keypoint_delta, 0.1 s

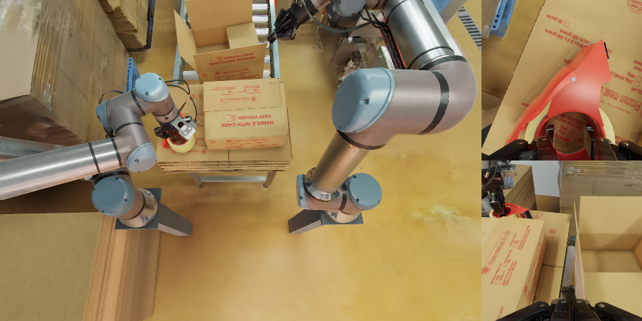R 110 653 725, -67 74 -10, -16 -2 99, 1. L -234 828 424, 1 100 3, 92 -2 38, 36. Camera 1822, 0 93 36, 100 0 0

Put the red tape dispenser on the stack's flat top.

R500500500499500504501500495 L501498499467501487533500514
